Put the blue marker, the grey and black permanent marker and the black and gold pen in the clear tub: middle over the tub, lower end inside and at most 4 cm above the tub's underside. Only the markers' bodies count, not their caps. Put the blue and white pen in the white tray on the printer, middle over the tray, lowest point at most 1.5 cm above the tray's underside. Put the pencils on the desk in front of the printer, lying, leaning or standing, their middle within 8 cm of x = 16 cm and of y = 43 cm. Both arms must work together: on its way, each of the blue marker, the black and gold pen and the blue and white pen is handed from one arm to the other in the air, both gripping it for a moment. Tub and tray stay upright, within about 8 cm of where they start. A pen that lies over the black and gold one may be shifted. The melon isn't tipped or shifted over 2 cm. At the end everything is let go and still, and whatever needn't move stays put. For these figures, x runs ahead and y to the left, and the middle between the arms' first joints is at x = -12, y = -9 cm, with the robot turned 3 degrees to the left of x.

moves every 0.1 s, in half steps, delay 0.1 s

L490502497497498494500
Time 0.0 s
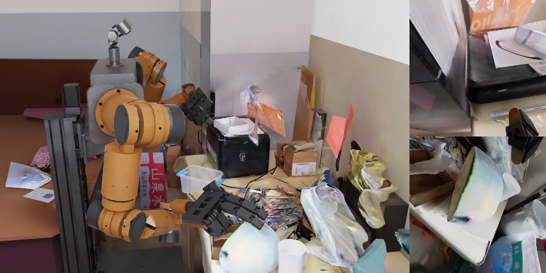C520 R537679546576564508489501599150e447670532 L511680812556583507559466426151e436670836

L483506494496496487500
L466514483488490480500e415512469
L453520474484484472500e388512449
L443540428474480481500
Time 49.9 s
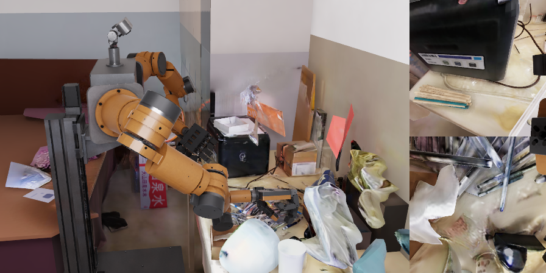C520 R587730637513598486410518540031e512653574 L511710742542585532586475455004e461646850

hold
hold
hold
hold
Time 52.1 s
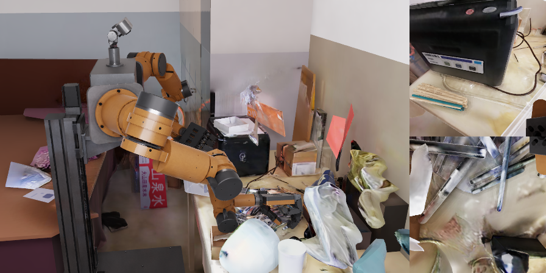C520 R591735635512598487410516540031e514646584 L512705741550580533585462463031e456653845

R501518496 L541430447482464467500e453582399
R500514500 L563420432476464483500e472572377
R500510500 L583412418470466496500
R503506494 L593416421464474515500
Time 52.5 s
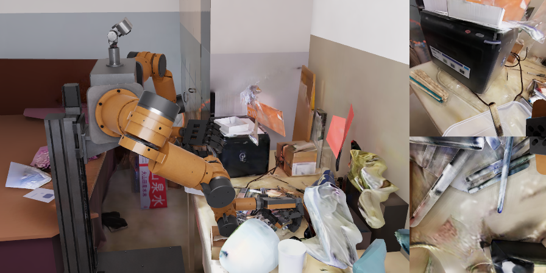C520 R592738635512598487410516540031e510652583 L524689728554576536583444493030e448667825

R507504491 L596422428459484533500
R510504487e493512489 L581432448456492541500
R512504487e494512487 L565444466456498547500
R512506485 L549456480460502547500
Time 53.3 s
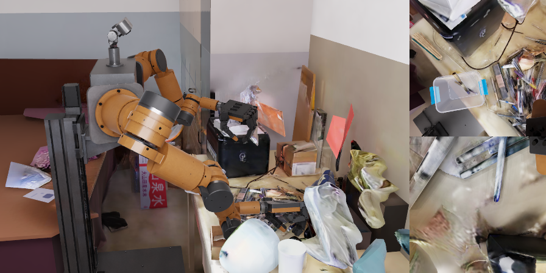C520 R596740630512598487410516540031e509654580 L550668713494599489599507515030e466667797

R503500496 L510488503492502511500
L504496503497500506500e526484519
Le514490514
hold
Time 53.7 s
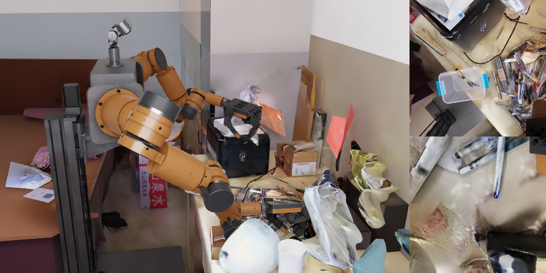C520 R596740630512598487410516540031e510654579 L552666713486598484598516514030e473663800

hold
hold
R501500506
R502498514502498502500
R503500523501496504500
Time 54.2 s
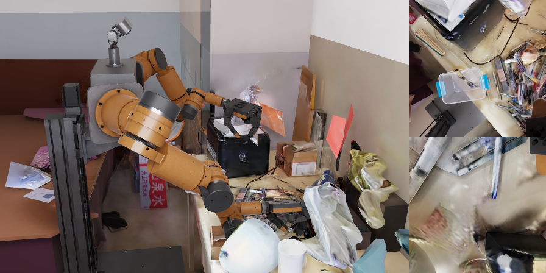C520 R597740631512598487410516540031e509654580 L552666713486598484598516514030e473662801

R509500523501496504500
R509500521
R508502515
R501504508
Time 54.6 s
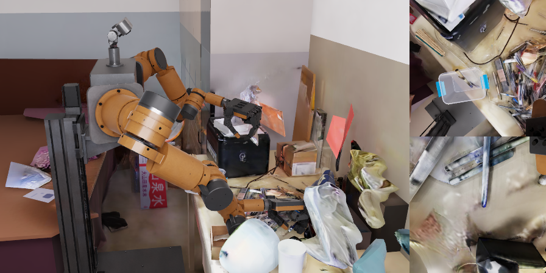C520 R599740635509599488409513539031e507655582 L552666713486598484598516514030e473662801

R499504504
R500504502
hold
hold
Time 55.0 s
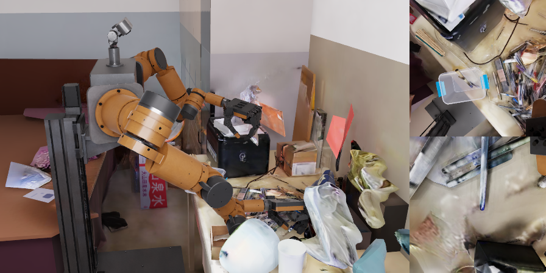C520 R599741636510599488409514538031e503657584 L552666713486598484598516514030e473662801

hold
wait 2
R498500500499498496500
R498498500497498494500
hold
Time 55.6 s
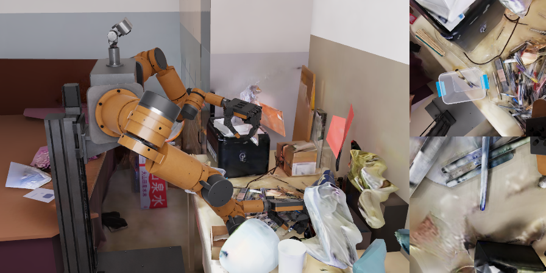C520 R598741635512599488409515538031e503657584 L552666713486598484598516514030e473662801

hold
hold
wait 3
R500500500500500500493
R500500502500500500493
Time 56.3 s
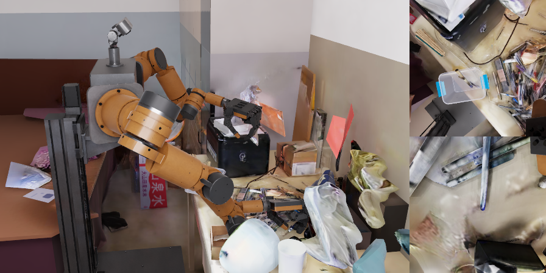C520 R598741636512598487409516537027e502657585 L552666713486598484598516514030e473662801

R500500502500500500487
R500500500500500498493
hold
R500500502500498500494
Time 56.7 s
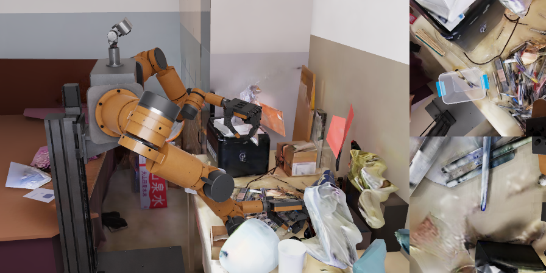C520 R598741636513598487409517538016e502657586 L552666713486598484598516514030e473662801

R500500502500500500492
R500502498
Re495506493
Re497506490
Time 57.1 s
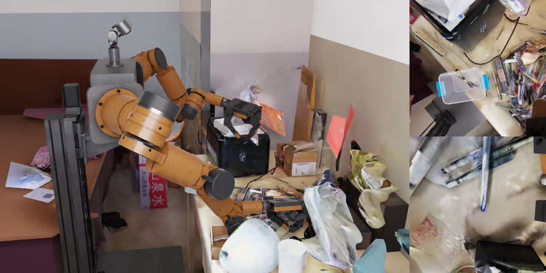C520 R598741636513598487409517538006e502657586 L552666713486598484598516514030e473662801

hold
hold
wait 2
R498498500e492512483
Re488516480
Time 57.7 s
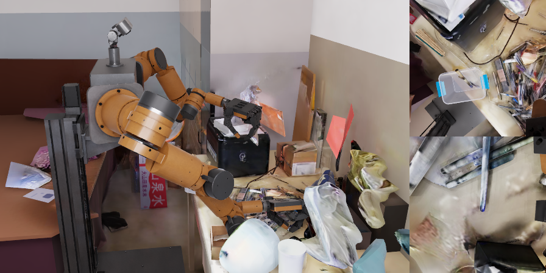C520 R598741636513598487409517538006e501658586 L552666713486598484598516514030e473662801

R499498496
R498492498
R493492493
R491490493
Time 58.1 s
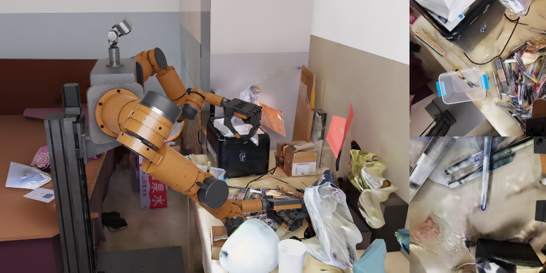C520 R598739636513598487409517537006e496663582 L552666713486598484598516514030e473662801

R489486492
R485482492
R482482496
R482482498
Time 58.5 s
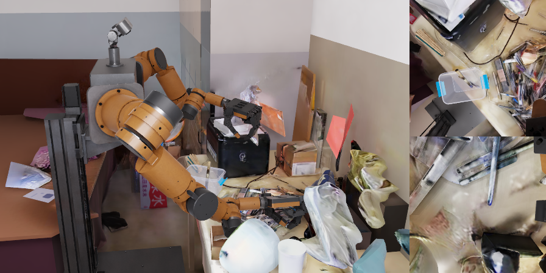C520 R595736634513598487409517537006e488668577 L552666713486598484598516514030e473662801

R490490499
hold
hold
hold
